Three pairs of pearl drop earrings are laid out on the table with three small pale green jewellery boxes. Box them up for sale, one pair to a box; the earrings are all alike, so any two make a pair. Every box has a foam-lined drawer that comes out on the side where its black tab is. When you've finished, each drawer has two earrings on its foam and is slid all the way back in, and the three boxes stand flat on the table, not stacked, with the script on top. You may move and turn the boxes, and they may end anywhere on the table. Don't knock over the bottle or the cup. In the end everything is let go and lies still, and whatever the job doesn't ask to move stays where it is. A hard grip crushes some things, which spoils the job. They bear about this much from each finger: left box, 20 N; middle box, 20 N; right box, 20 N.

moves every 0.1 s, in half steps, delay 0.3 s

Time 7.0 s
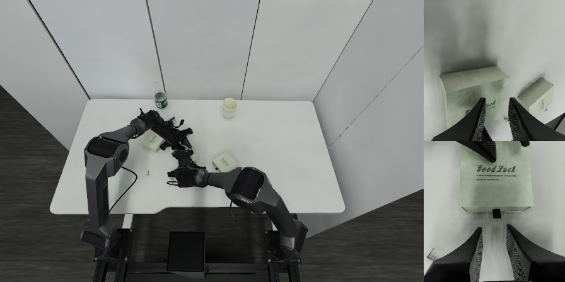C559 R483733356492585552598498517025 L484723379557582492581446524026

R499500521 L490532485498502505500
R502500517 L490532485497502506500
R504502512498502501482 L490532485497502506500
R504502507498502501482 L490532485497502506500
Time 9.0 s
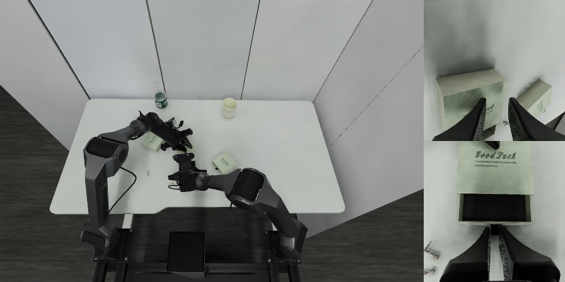C559 R484734352491584553598500518009 L485723380559581495579443522025

R511502474 L491532482495504507500
R511502474 L489532483495504507500
R511502478 L492532484495504507500
R510502484 L491532482495504507500
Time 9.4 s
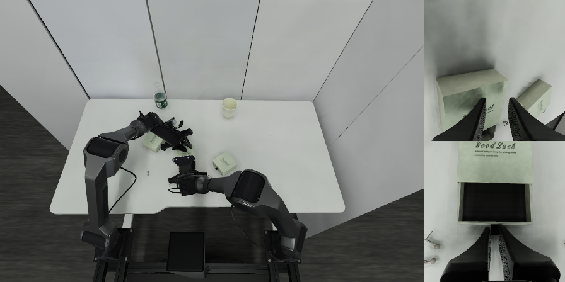C559 R484734349491584553598500518009 L485723380559581495579443522025

R510500488 L491532482495504507500
R509500491 L490532485495504507500
R509500491 L492532484495504507500
R509500491 L491532482495504507500
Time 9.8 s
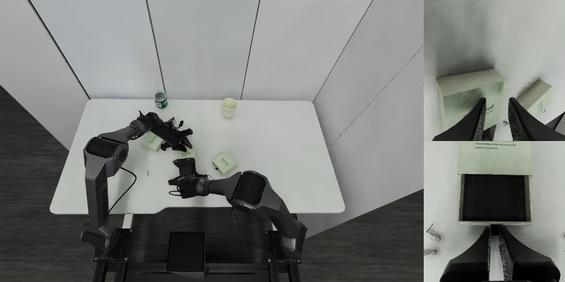C559 R484734347490584553598500518009 L485723380559581495579443522025

R507500492 L491532482495502507500
R504500495 L490532485495502507500
L490532485495504507500
L491532482495504507500
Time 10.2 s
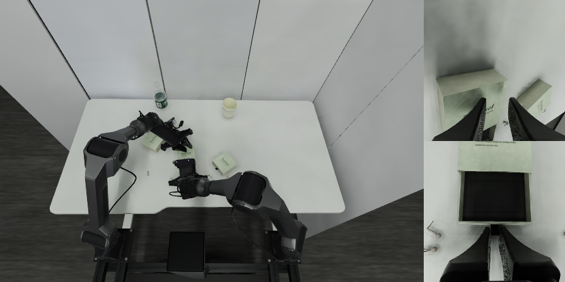C559 R484734346490584553598500518008 L485723380559581495579443522025

L491532482495504507500
R503500501499502498517 L494514492497504506500
R503500501499502498517 L498496501495504507500
R501476497499502498510 L488478506494498510500
R502454495 L475462508494490510500
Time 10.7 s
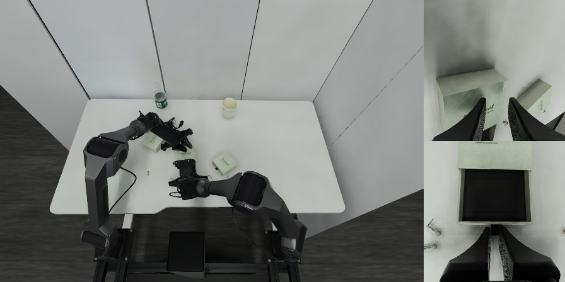C559 R485734346490584553598500518012 L485723380559581495579444522025

R495426498503488501500 L457458509493482513500
R488408502505476504500 L444456513494476514500
R485416506505474506500 L445462515496476513500
R476430524505468506500 L436468520496472513500
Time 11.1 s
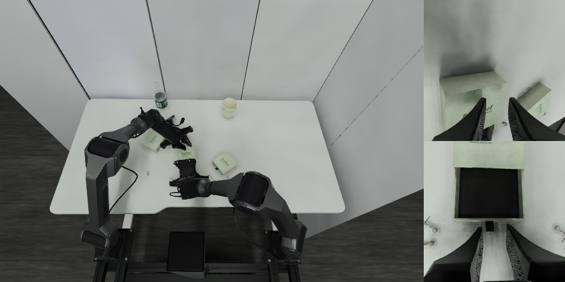C559 R486730345492585552598498518025 L483721381555584495581449528025

R467442544505462504500 L428470522495470516500
R469458541503470505500 L443476516496478513500
R456468550505470509500 L445482515496478513500
R445478560505470509500 L442486514498478513500
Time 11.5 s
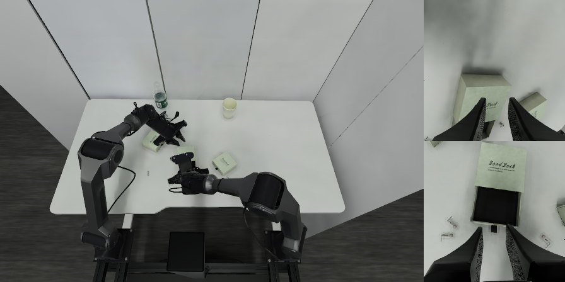C559 R484719347483584551594498535025 L474717385549587501579456542025

R441484569505468509500 L442488514498478513500
R439494573505468506500 L437488517496476513500
R439498574505466506500 L433490519497474515500
R440498572506468508500 L435492518497476515500
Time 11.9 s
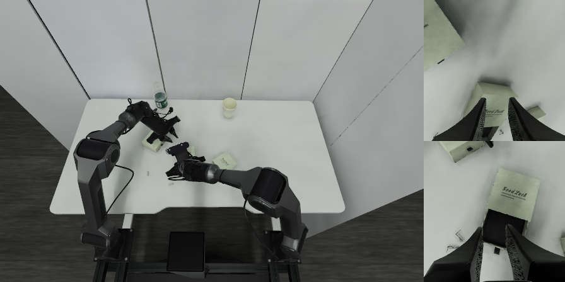C559 R478715355472583548587500550025 L467716388543590504576462553025

R441496573505466509500 L435498518497474515500
R438498575505464509500 L433500519495474516500
R444496570506468508500 L439502516494476514500
R453512561506468508500 L438510514494474514500
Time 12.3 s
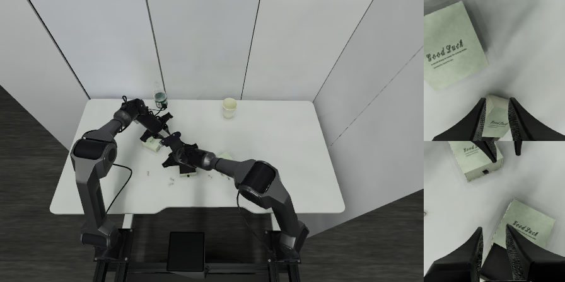C559 R470717366463582543577501564025 L458716391535593508570468564025

R462524549505470506500 L441518513494476514500
R468528543505470504500 L445520511494478514500
R477520534505478504500 L455516508495484512500
R484516526505484504500 L461512507496486509500
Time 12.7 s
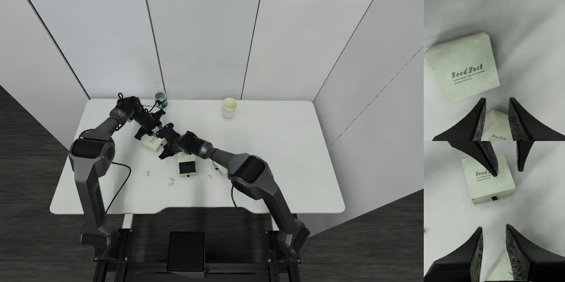C559 R463719375453580536563503578025 L450716394528596510562474574025

R488514520505488506500 L466512504496488509500
R489514517505490506500 L469510505496488509500
R490512519505492506500 L471510504497490506500
R490508521505494506500 L472510503497492506500
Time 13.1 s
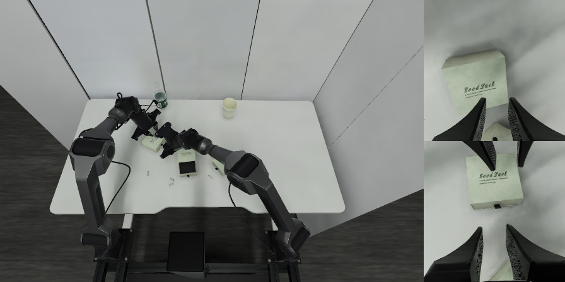C559 R461724378448580530553503584025 L445719396523597510556478580025

R491506523505494506500 L471510501497492506500
R491506523505494506500 L473508500497492506500
R491502523505496506500 L476506501497494506500
R492498520505500506500 L479504499498496505500
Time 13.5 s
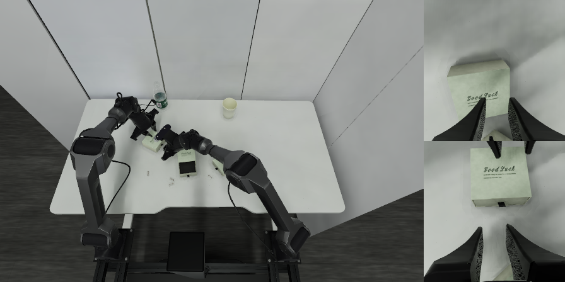C559 R460728378447580527549503587025 L443720397521597510553480582025

R494492519505502506500 L483502498
R494490519505502506500 L485502497
R494490519505502506500 L487502496
R496490518504502507500 L487502496
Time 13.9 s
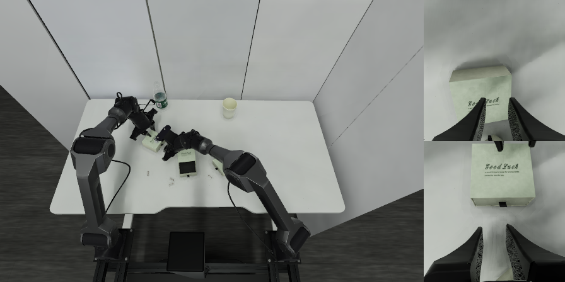C559 R460729378445580525546503589025 L441721397519598510551481584025

R497492515503502505500 L489502497
R497494511 L492502497
R498496505 L496502497
hold
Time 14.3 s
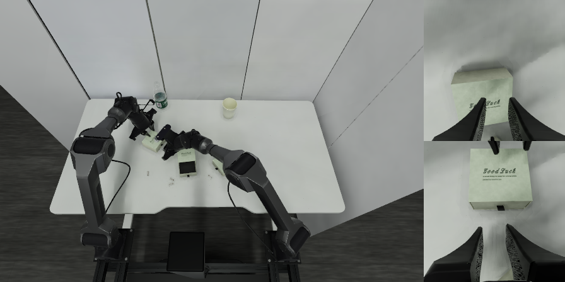C559 R459729380443578527546503589025 L440721398518598510551482584025

hold
hold
R496510505
R493520508
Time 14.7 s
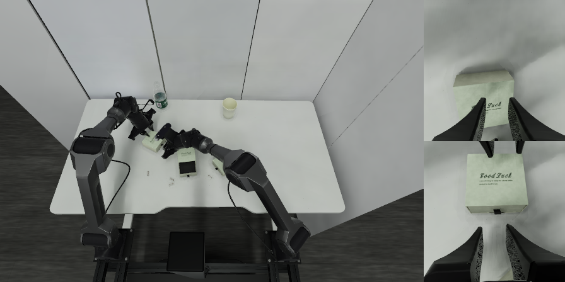C559 R459728381443578527547503588025 L439721398517598510551482584025

R489528510
R489528510
R491520509
R490512507
R490508507
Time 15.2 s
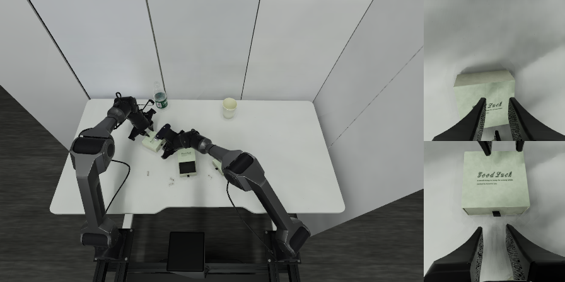C559 R458731382443577527547503588025 L439721397517598510551482584025

R488506506
R488506504
R489506501
R490506498
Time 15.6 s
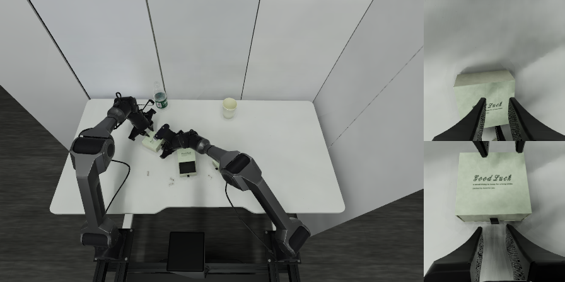C559 R455733384442576528547503588025 L439721397517598510551482584025

R495506496497498495483
R499506494498498496483
R500504491498498496492
R500504491
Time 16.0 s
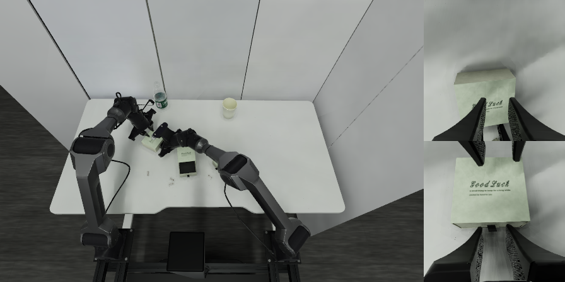C559 R454734386442576528547503588016 L439721397517598510551482584025

R500504491
R501506493
R501504493
R502504495
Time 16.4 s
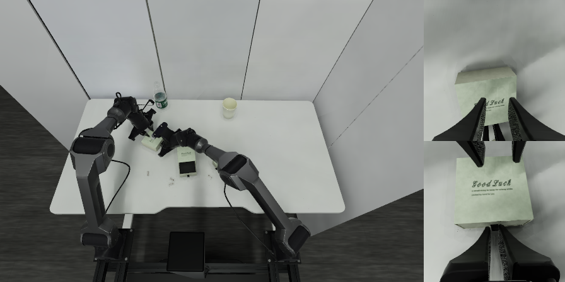C559 R454734386442577528547503588008 L439721397517598510551482584025

R502504495
R502504495
R500504496
R500504496
R500504496
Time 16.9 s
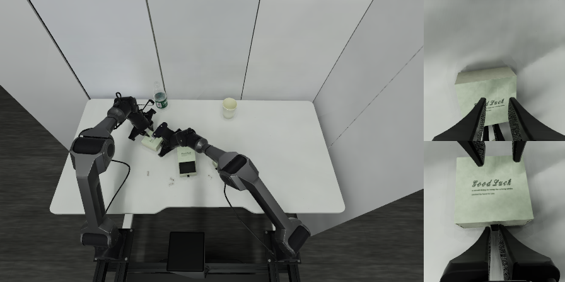C559 R454734386443577528547503588008 L439721397517598510551482584025

R500504496
R501504497
R500504496
R500502496
R501502497
R501502497
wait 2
R496502493500512500500
R494502488500524500500
R489502483500534500500
R485502483501536502500
R484502486501538502500
R485502488501538502500
R485502488501538502500
